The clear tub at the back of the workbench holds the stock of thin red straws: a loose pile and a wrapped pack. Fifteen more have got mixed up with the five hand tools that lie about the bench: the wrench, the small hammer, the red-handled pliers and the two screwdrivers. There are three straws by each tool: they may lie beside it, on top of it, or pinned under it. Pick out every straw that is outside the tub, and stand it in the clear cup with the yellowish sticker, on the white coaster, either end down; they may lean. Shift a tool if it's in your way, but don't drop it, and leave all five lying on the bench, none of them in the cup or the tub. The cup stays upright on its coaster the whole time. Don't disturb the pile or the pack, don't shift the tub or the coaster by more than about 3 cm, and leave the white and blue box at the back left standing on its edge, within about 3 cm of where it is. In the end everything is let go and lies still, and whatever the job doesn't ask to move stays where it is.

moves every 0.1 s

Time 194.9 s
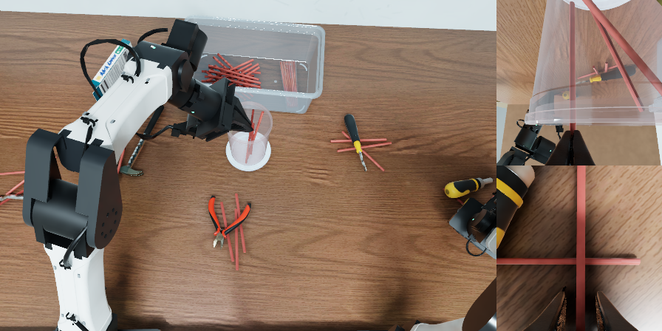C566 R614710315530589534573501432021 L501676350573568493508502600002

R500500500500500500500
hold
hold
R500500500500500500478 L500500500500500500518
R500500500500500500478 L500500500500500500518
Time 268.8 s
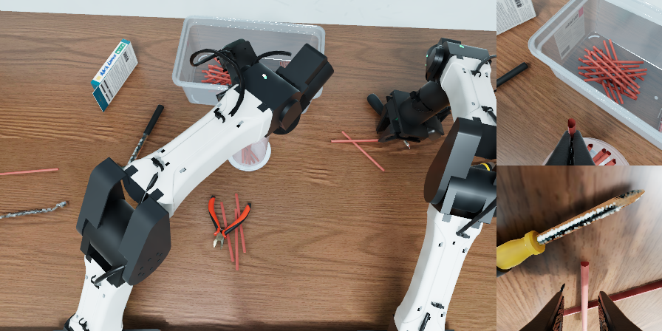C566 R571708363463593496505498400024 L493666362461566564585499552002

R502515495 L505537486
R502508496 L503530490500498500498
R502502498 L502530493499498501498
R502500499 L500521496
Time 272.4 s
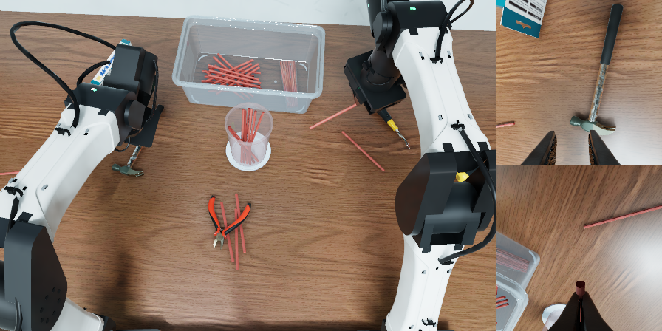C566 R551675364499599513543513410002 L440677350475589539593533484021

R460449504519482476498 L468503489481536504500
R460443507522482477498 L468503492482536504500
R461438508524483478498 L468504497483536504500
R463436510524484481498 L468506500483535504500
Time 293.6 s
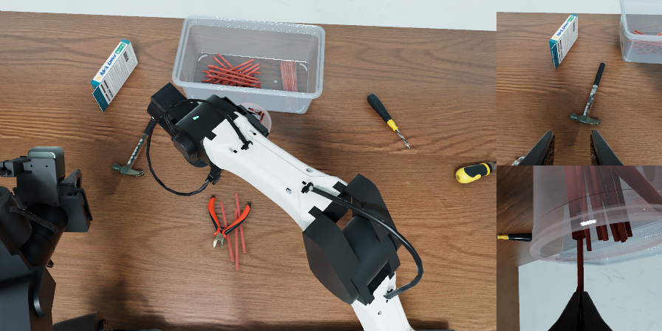C566 R504673353546564561426489567002 L430655318502548587600498499023

R500516497497501499498
R500511498
R499505498
hold
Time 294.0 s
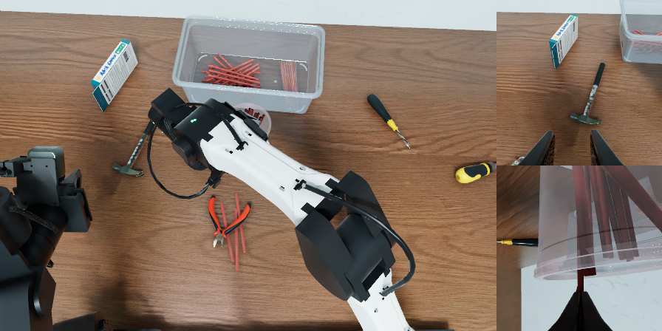C566 R504676353547565560427491568002 L430655318502548587600498499023

hold
hold
hold
hold
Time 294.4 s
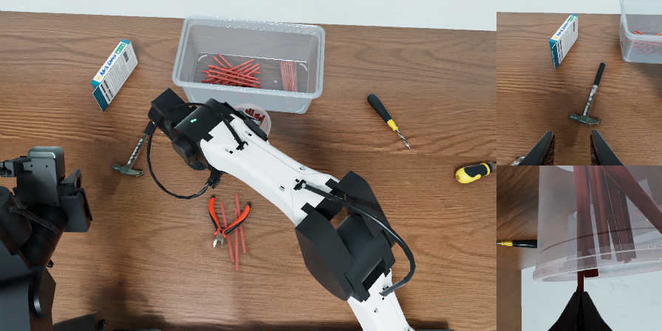C566 R504677353547565560427490568002 L430655318502548587600498499023

hold
hold
hold
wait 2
R500499500500500500518
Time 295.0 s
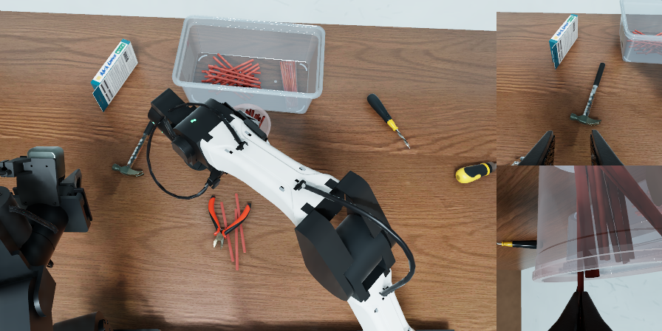C566 R503677352547565560427490568004 L430655318502548587600498499023

R500499500500500500518
R497483503502500502512
R495467506504500504500
R489460498505504509500
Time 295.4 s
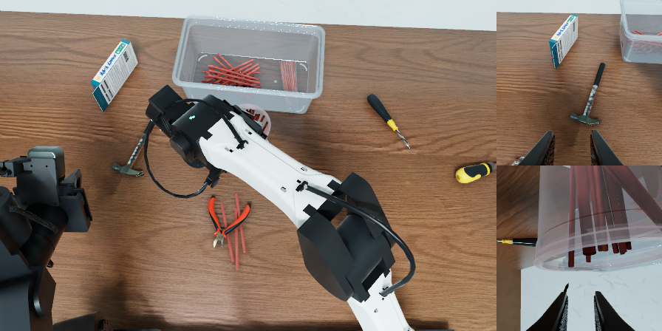C566 R503673352546566559427490568019 L430655318502548587600498499023

R484461488506507514500
R482477482505511519500
R481491481505514522500
R487501484504517523500
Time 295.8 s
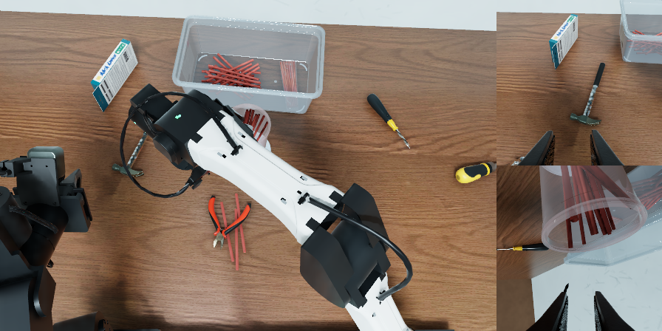C566 R498667346542571557435480573019 L430655318502548587600498499023

R490505486503518522500
R493507487502519521500
R494509486501519520500
R495510486501519519500
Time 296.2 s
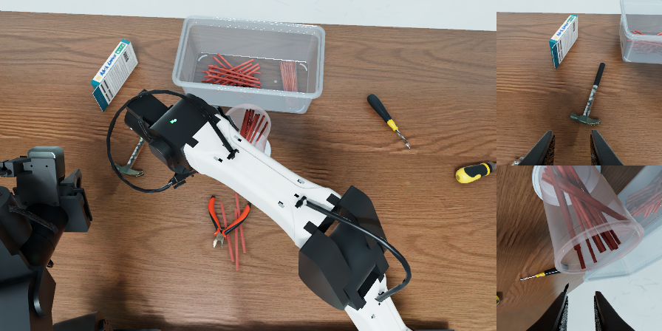C566 R495670342537577551453468582019 L430655318502548587600498499023

R497513485500519517500
R497511485499520517500
R495508486500520518500
R494507487500520518500
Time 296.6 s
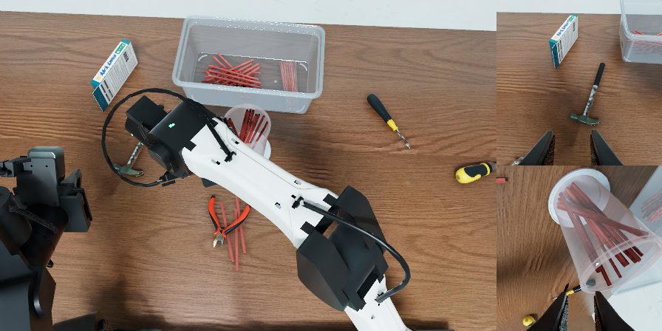C566 R493675338534583544474463589019 L430655318502548587600498499023

R494507487500520517500
R495506487499521517505
R494506487499522517505
R494507487499523518500
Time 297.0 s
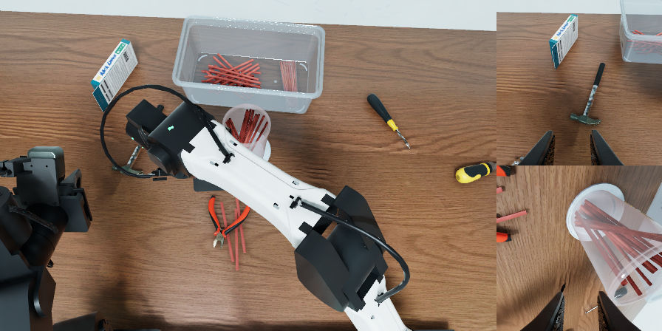C566 R491679334529588537498462592023 L430655318502548587600498499023

R494508487498524518500
R493508486498526518500
R492507486498527519500
R491508486497530519500
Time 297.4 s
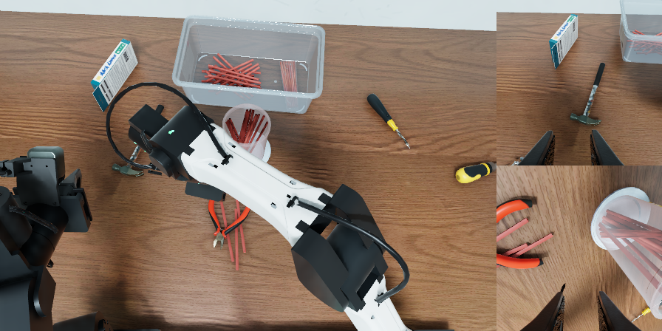C566 R489684330524593528525466591023 L430655318502548587600498499023

R491509485496532519500
R490506486496533520500
R491506486495534520500
R492503486495535519500
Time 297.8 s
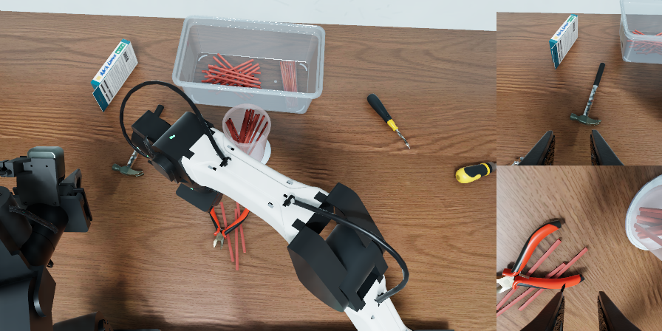C566 R486690325516597518555476580023 L430655318502548587600498499023

R491499487495535519500
R492497489494534517500
R492495491494533516500
R494497493494531514500
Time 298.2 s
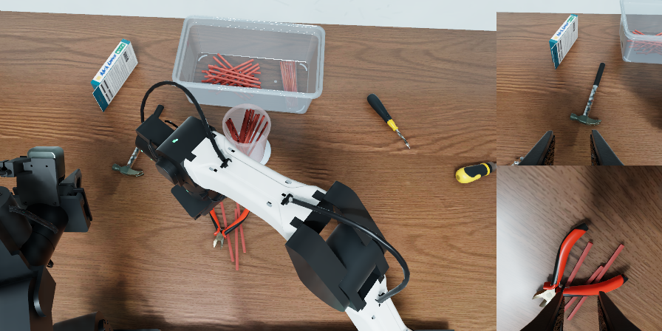C566 R483694321508599508579489560023 L430655318502548587600498499023

R495498494494529513500
R498503496494524509500
R499506497494520506500
R500502500496514504500
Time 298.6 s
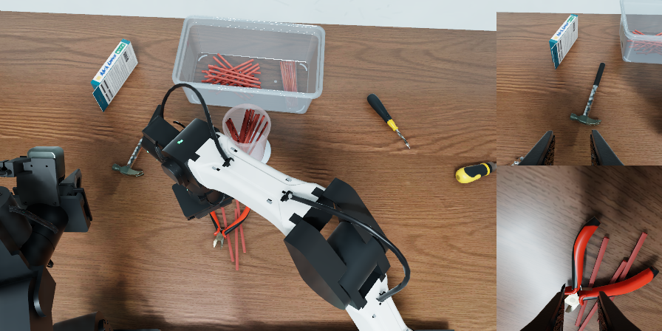C566 R482697318502600501591498542023 L430655318502548587600498499023

R501500502498509503500
R502500503499506502500
R502500504500504501500
R503500504500503501500
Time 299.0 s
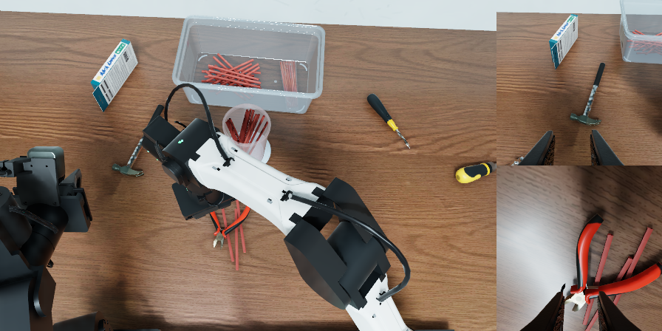C566 R481697318501600500592499538023 L430655318502548587600498499023

R503500504
R503500504
R501498502
R500498501
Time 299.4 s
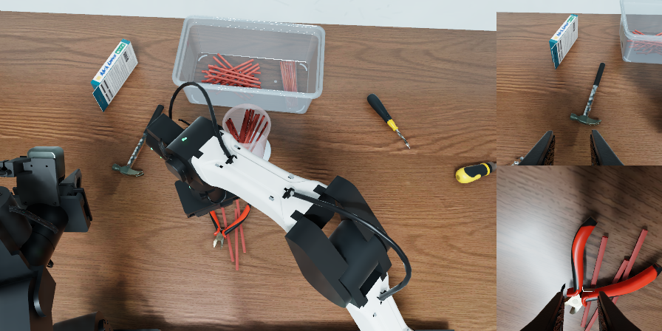C566 R482698319501600499593499536023 L430655318502548588600498499023

R499498500
R499498500
R500498500
R500498500
R500498500
R500498500
R500498500
R500497501
R499497501
R499497501
R499497501
R499497501
R499497501
R499497501
R499497501
R499497501
R498504495
R497510490
R498522489500501500500
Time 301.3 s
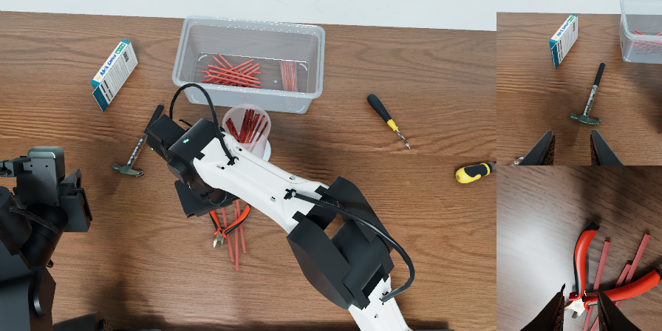C566 R481698319499600501593501536023 L430655318502548588600498499023

R500533488
R502534488498501497500
R504532488497501496500
R506529489497500496500
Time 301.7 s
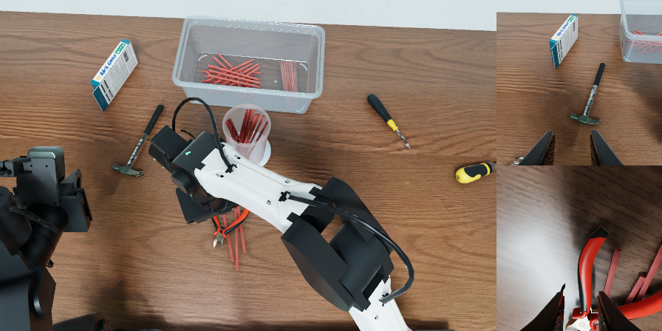C566 R481704318497600503594502535023 L430655318502548588600498499023

R507528489497500496500
R507524489497500495500
R505520490497500496500
R504517491497500496500
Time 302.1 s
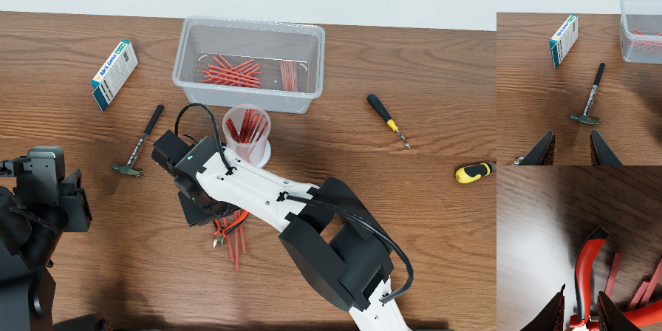C566 R481706318497600503594502535023 L430655318502548588600498499023

R504517491497500496500
R504517491497500496500
R504517491497500496500
R503515493497499496500
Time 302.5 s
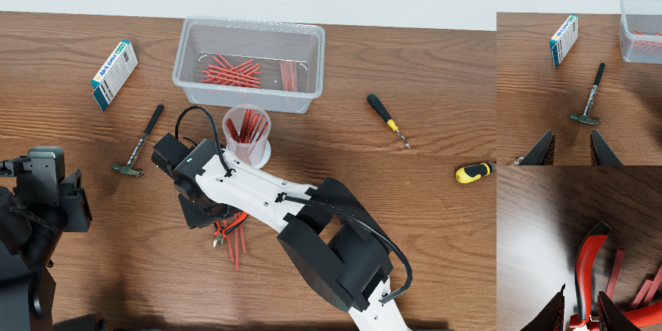C566 R482708316498600502594501535023 L430655318502548588600498499023

R503513495498500497500
R502509497
R501503499
hold
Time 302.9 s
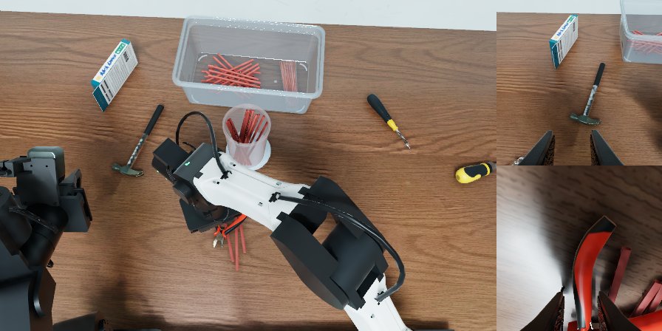C566 R482710315500600500594500535023 L430655318502548588600498499023

hold
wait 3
R500500501500500500476
R500500500500500500476
R499499501500500500490
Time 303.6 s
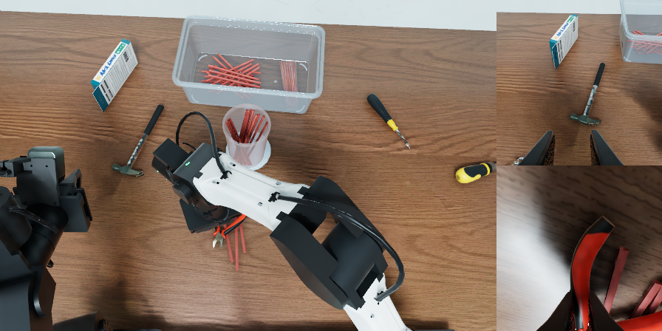C566 R482710315500600500594500535011 L430655318502548588600498499023

R500500500500500500490
R493488505502499502490
R487477509503499504490
R477473512503495505490
R470474512503491504490
R469484509503486503490
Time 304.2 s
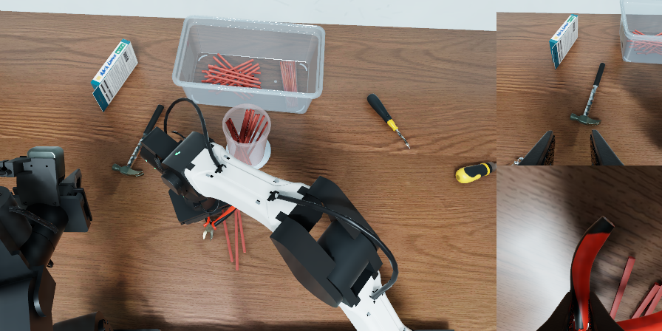C566 R476704318498600502593501538011 L430655318502548588600498499023

R471491507502483502490
R476496505501481500490
R478497505501480500490
R479500504501480500490
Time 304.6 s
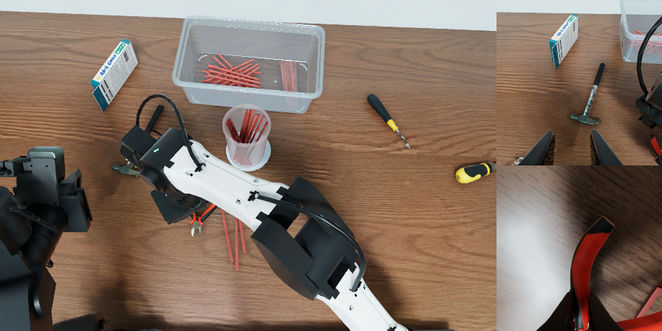C566 R469706319499600501585500553011 L430655318502548588600498499023

R480502504500481500490
R482505504500483500490
R484507503500485500490
R488506503500489501490
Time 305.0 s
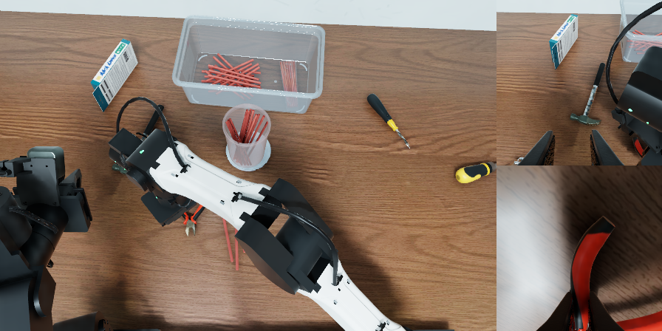C566 R465710320501600499576500564011 L430655318502548588600498499023

R490504503501492501490
R493499503501495502490
R495499502501496501490
R496498501501497501490
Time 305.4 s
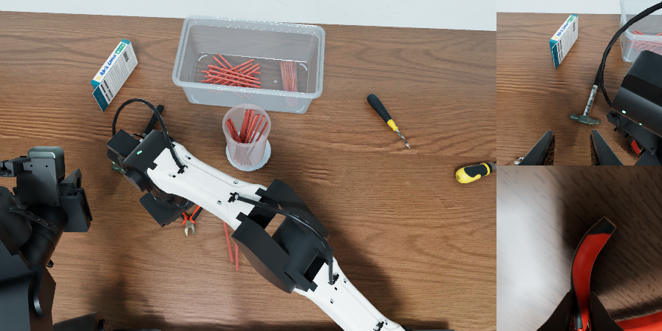C566 R464711320501600499574500567011 L430655318502548588600498499023

R495499501501497501490
R496499501501497501514
R495498501501497501513
R496498501501498501510
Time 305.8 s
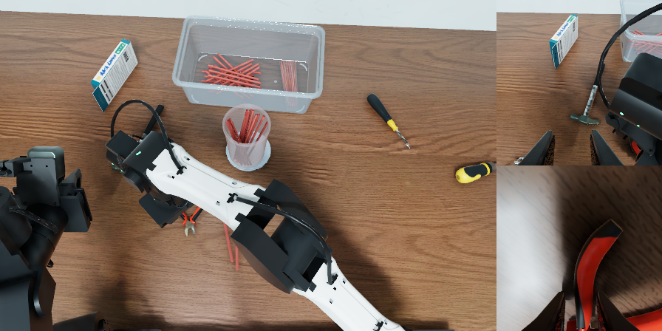C566 R463711320501600499573500568022 L430655318502548588600498499023

R497497502
R498482503501500502500
R497467504502500504500
R505461503504506505500
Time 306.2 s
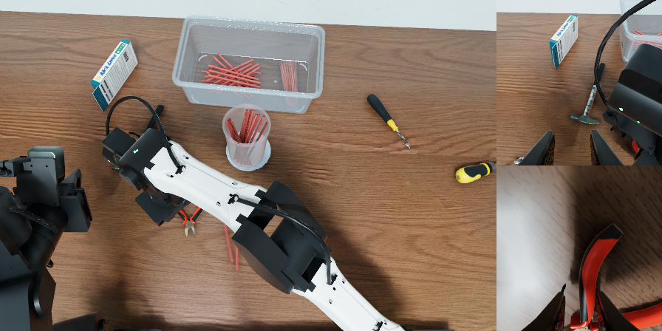C566 R462708320500600500572500569022 L430655318502548588600498499023

R514459502507511506500
R528454500510519508500
R535451501514526511500
R544458501515531510500
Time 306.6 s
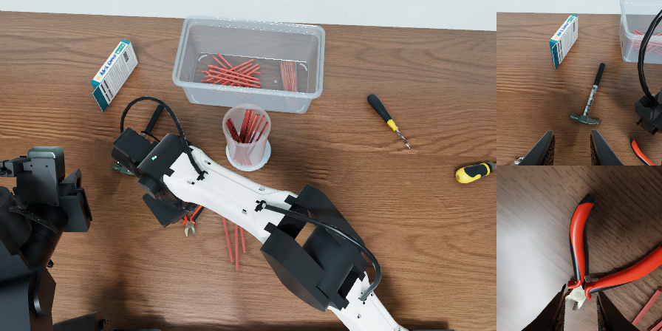C566 R467698318491599510581502559022 L430655318502548588600498499023

R550467502515534509500
R550480503512533507500
R548487504511531506500
R541502503507526502500
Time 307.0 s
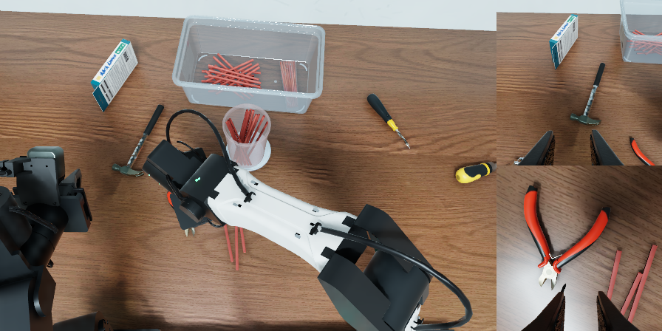C566 R479694317487596525594503535022 L430655318502548588600498499023

R536514502504521498500
R526512503503515497500
R519504503502510498500
R514498504503507499500
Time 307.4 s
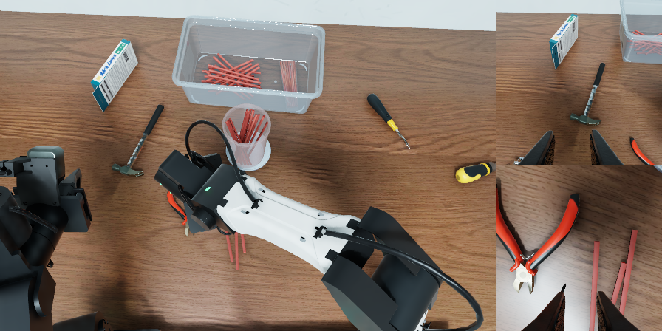C566 R483697317491596528597501525022 L430655318502548588600498499023

R513498504502506499500
R513498503502506499500
R512497503502505499500
R510496503502504500500
